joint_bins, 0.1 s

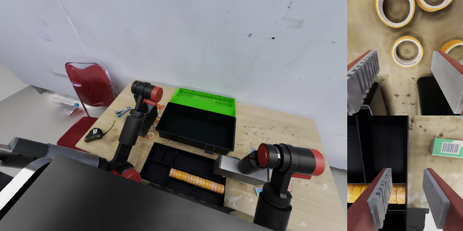R joints 116 -117 -106 -107 -25 130 8, 318 -131 83, 14 0 -99, 0 -100 0, 29. L joints -108 -118 105 -103 26 127 -94, 431 260 44, -1 0 -100, 100 -9 -1, 47. Torso joints 425. Base. Head 18 52. Camera 106 18 660, 59 20 -78, 30 -95 -1

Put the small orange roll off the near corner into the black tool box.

128 128 128 128 128 128 128 104 128 128 128 128 128 127 128 168 128 128 128 128 128 128
